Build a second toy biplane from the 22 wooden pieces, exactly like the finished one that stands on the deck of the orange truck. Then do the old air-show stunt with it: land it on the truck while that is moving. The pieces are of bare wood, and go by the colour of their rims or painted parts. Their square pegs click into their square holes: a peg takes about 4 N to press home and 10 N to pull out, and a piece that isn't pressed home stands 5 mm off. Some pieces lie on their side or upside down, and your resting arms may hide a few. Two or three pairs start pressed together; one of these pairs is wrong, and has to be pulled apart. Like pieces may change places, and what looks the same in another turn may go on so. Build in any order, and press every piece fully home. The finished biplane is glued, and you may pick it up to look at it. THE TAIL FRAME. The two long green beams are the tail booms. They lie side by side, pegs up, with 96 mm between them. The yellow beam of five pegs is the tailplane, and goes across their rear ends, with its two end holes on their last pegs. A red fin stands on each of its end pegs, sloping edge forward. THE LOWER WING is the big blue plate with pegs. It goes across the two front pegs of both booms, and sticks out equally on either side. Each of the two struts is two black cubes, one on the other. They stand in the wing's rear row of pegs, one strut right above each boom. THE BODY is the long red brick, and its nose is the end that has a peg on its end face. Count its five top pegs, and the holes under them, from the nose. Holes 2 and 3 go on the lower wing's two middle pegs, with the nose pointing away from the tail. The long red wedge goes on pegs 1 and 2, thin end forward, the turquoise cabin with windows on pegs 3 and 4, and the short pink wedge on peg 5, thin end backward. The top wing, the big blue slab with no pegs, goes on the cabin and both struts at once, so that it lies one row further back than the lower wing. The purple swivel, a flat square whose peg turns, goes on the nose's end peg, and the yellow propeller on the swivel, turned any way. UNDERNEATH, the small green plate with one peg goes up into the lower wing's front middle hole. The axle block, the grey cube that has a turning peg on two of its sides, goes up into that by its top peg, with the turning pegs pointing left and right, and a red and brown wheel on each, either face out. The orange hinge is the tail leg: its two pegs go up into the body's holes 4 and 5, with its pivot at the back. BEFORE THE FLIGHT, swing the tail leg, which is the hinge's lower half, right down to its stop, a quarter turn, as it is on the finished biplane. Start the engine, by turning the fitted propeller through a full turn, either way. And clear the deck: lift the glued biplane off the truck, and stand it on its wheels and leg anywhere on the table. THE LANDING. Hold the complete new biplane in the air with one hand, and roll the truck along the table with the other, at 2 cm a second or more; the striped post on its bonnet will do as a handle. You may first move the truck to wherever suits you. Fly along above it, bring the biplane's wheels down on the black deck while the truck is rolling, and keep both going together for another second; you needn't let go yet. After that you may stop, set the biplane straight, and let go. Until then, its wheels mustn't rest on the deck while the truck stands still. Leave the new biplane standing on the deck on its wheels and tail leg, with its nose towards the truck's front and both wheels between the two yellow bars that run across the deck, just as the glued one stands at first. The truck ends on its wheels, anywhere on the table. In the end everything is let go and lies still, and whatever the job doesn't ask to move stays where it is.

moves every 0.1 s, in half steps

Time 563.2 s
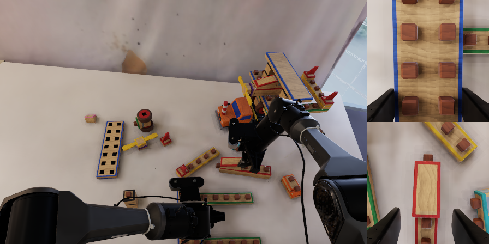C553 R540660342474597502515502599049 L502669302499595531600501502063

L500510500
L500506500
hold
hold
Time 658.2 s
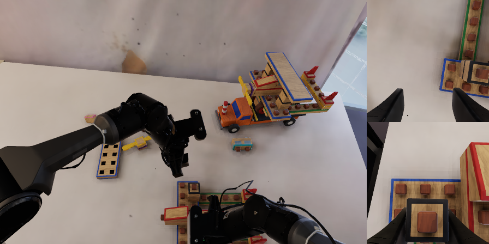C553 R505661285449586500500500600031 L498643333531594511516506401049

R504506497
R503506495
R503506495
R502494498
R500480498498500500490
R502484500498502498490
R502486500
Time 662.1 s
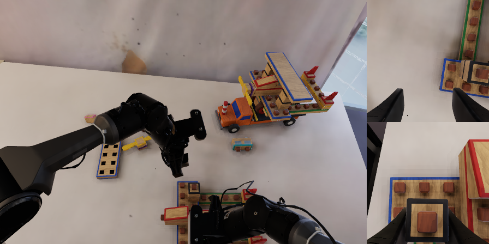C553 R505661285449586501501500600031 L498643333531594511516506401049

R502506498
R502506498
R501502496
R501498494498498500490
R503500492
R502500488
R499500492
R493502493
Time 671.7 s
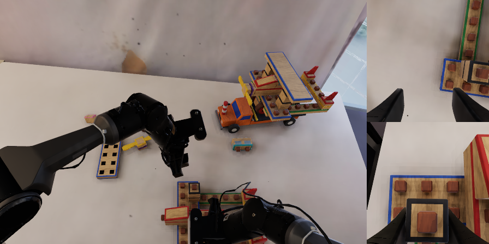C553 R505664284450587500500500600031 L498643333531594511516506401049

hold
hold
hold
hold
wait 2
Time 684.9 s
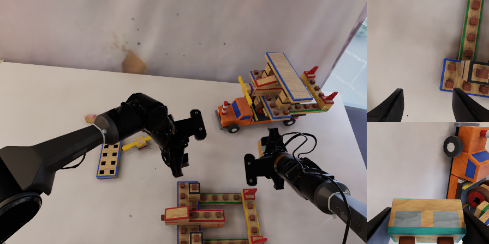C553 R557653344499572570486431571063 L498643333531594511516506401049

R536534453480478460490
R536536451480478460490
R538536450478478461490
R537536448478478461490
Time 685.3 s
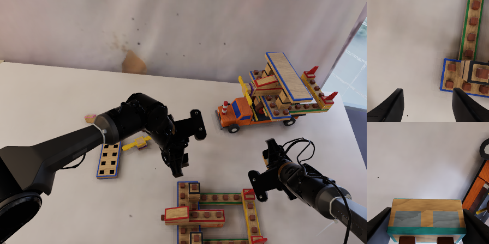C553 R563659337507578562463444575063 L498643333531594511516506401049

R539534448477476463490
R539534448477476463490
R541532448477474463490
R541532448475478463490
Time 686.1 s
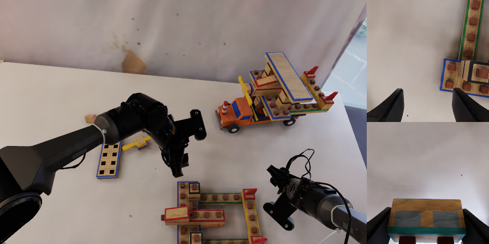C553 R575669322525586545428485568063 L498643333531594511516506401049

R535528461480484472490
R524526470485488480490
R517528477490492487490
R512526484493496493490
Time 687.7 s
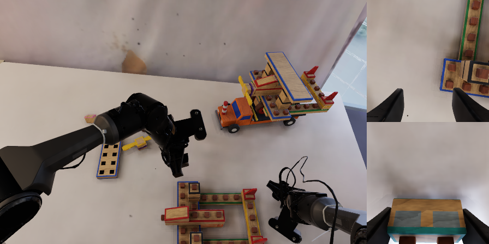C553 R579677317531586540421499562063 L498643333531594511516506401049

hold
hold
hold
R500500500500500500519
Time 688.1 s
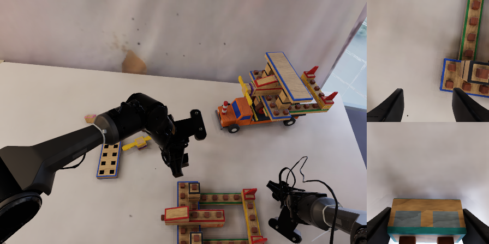C553 R579677317531586540421499562064 L498643333531594511516506401049

R500500500500500500519
R497490496500500498516
R497478492
R496462488502504498500
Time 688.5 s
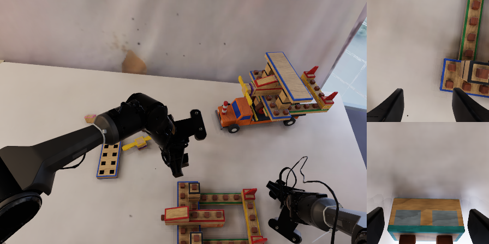C553 R579676316531586540421499561080 L498643333531594511516506401049

R496448486504506497500
R507438495508520503500
R519432505511532509500
R527430519516542512500
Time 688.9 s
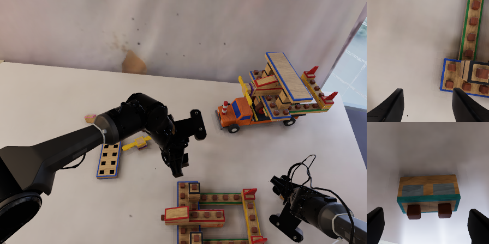C553 R580668316533585540428495569080 L498643333531594511516506401049

R530430526518544516500
R532432526521544517500
R532434526521544517500
R530434524521544519500
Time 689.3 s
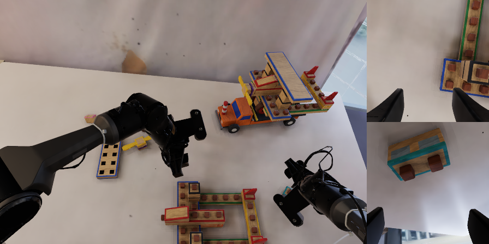C553 R584659320535584540448482583080 L498643333531594511516506401049

R529436522519542520500
R529440518517542522500
R526444515517542524500
R521454509514542526500
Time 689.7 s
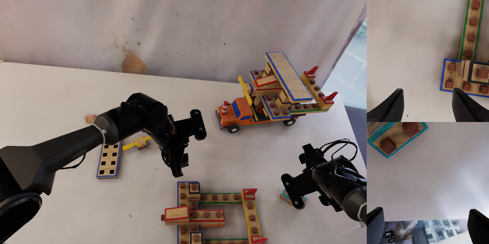C553 R589651323535585539471470591080 L498643333531594511516506401049

R519462504512540529500
R514472498508540531500
R509480495507538533500
R503492494503536534500
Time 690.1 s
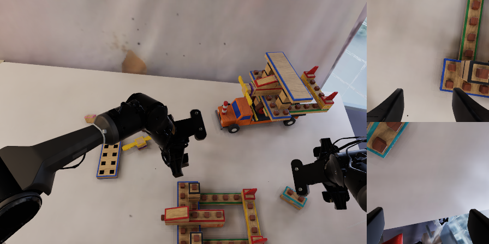C553 R592648322531588535494465593080 L498643333531594511516506401049

R499502490499534536500
R492512489495534537500
R488520486493532537500
R484526484491532538500
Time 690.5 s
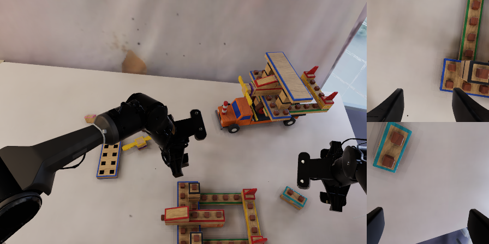C553 R591651319518595527522470593080 L498643333531594511516506401049

R482528484491530540500
R478528485491530540500
R474526487492530542500
R470524490492528542500
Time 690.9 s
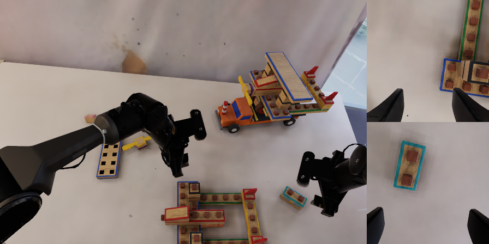C553 R588657316502598519543482588080 L498643333531594511516506401049

R469522494492528542500
R469520498493526539500
R472516502497522535500
R480508505499514524500
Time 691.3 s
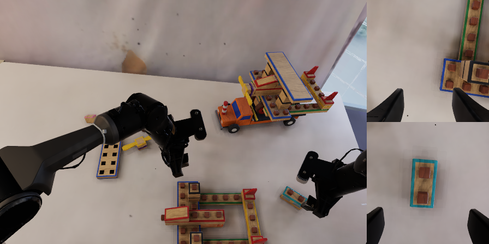C553 R584662314486598515558496582080 L498643333531594511516506401049

R485506508502508516500
R489508508501504510500
R489510508501504508500
R491512507503504506500
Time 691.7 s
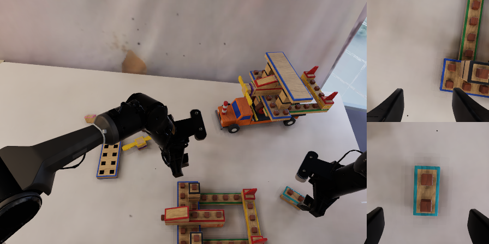C553 R582664315481597514560500580080 L498643333531594511516506401049

R491514507503504506500
R491512509503502506500
R493506509
R493502509
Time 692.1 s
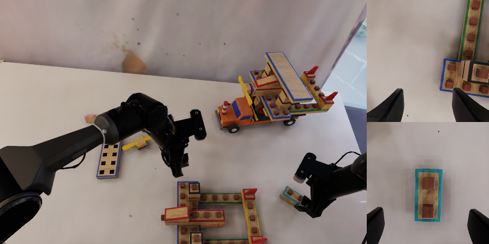C553 R582666315480597514561501579080 L498643333531594511516506401049

R495498507
R495496507
R497496506
R497496506
R497496506
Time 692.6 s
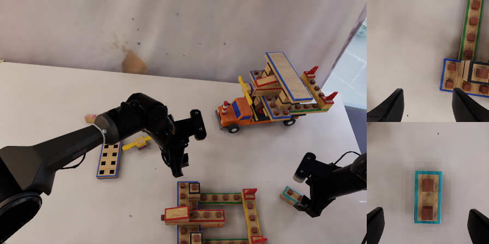C553 R581666315479597515561501579080 L498643333531594511516506401049

R499498504
hold
hold
hold
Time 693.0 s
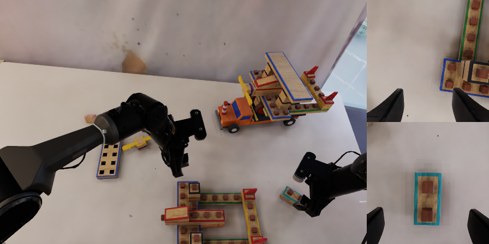C553 R581666315479597515561501579080 L498643333531594511516506401049

hold
R497516505502502500473 L509482509505500495500
R495534505502502500473 L518464516509500491500
R491548505500502500484 L516450540514492486500
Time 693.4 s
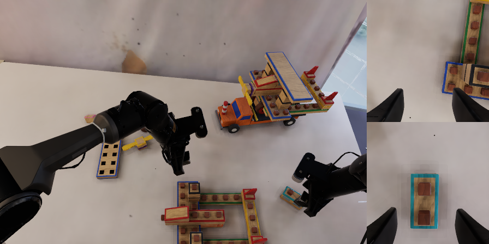C553 R581669316479596517562500578055 L499640335533593513516508402049

R489554506 L508442559516486484500
R488538504 L503458548513486488500
R490530503 L483478555509480491500
R492528503 L466498561505472493500
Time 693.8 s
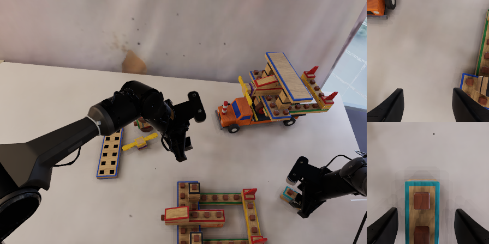C553 R580675317480596517563500578053 L499635343538590521525512404049

R490528501 L459504566503470495500
R492520499 L451514567501466496500
R494510499 L444520566502466498500
R495504497 L446520562502468498500
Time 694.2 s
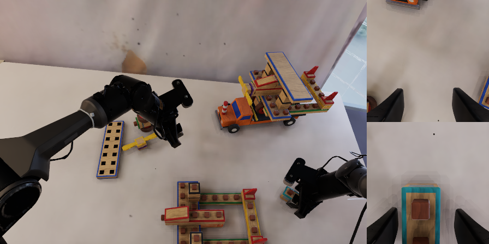C553 R580677318480596517563499578053 L492636354536589529542512410049

R495504495 L440524561500468498500
R495504495 L435528559500466498500
R495502495 L435528555500468498500
R495502497 L433530554500466498500
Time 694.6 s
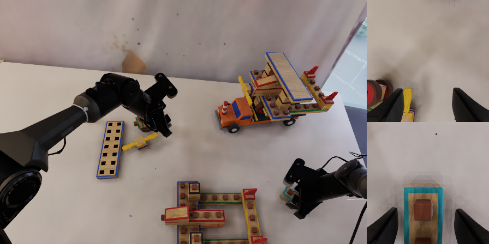C553 R579678318480596517562500578053 L483639362532589534556511418049

L430530550500466498500
L430528548500468498500
L426528547500468498500
L423530545500468498500
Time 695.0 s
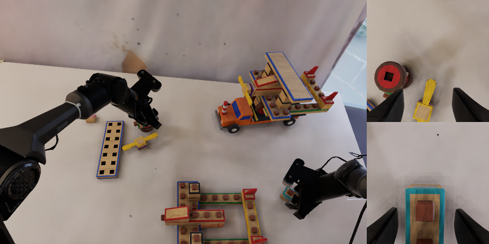C553 R579678318479596516562500578053 L472643370527588538570509430049

L425530541500468498500
L423530539500468498500
L420530537500466498500
L420528535502468498500
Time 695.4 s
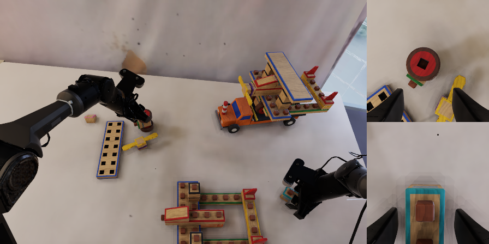C553 R579678318479596516562500578053 L459648377520588542584507446049

L418528531502468498500
L415530530502468498500
L417528528501468496500
L414530524501468496500
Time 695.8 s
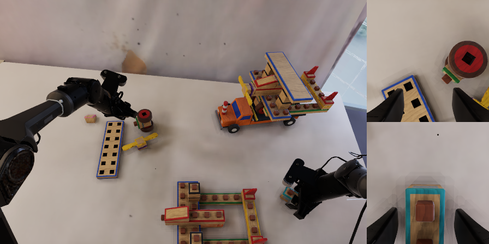C553 R579678318479596516562500578053 L447652381515588546591505460049

L414528520501468496500
L414528518502468498500
L413528516502468498500
L411530514502468498500
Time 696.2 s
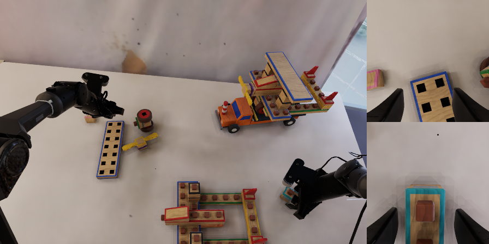C553 R579678318479596516562500578053 L432656384507587548598503480049

L411530512501468496500
L440522506502478498500
L448520505502482498500
L452518503502484500500
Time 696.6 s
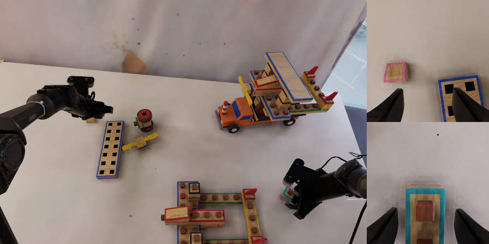C553 R579678318479596516562500578053 L423659386503587549600501492049

L450520503502484500500
L452520503500484500500
L464516503500488500500
L476516503500492500500
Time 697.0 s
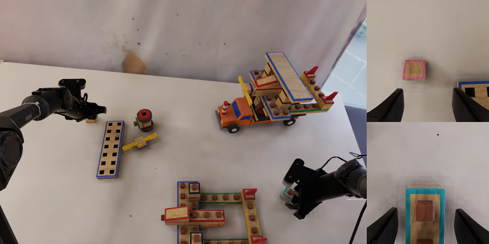C553 R579678318479596516562500578053 L415662386499587549600500502049

L483516506
L485516508502496502500
L487516510
L487514510502496500500
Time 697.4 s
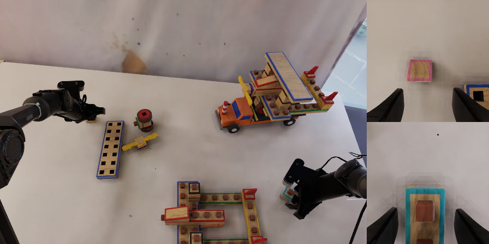C553 R579678318479596516562500578053 L414665387498587549600500504049

L487512510
L487508510
L491502509
L495498507
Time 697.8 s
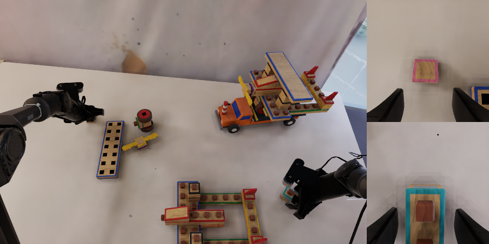C553 R579678318479596516562500578053 L412667387498588548600500505049

L499496506
L499496506
L499496506
L499496506
L499496504
L499496504
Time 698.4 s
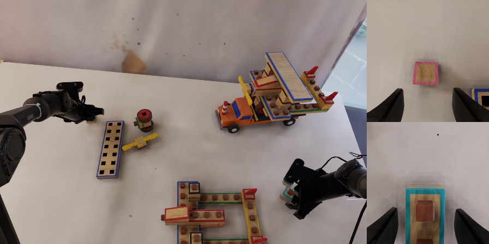C553 R579678318479596516562500578053 L412667388498587549600500505049

L500498502
hold
hold
hold
R500500500500500500460 L497516508500504502500
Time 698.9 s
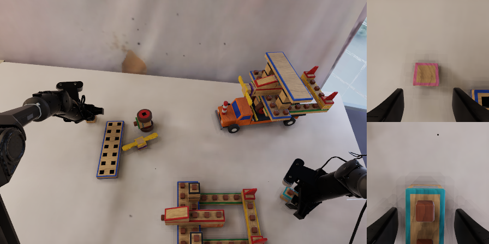C553 R579678318479596516562500578053 L412667388498587549600500505049

R500500500500500500460 L496530519502508502500
R500500500500500500461 L497542525502508502500
R500500500500500500469 L500544526
R500480500500500500470 L502540526
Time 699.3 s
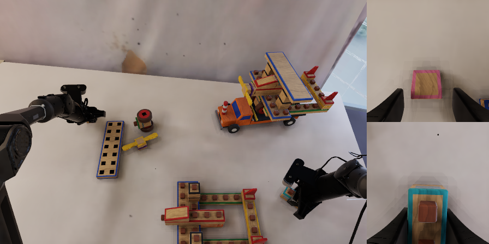C553 R579678318479596516562500578031 L411673392499587550600501501049

R500460498500500500470 L502536526
R483438492502496500490 L502524516
R468422490508492497490 L503510508
R471436494508492497490 L505502503
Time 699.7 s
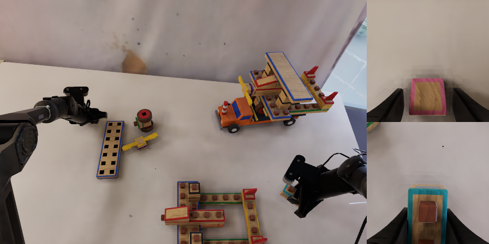C553 R576670317479596518561498579031 L411677394499587550600501501049

R463442483507490495490 L505498503
R454444472507488495490 L504498501
R447442469509486495490 L504500499
R444444463512486496490 L504500499
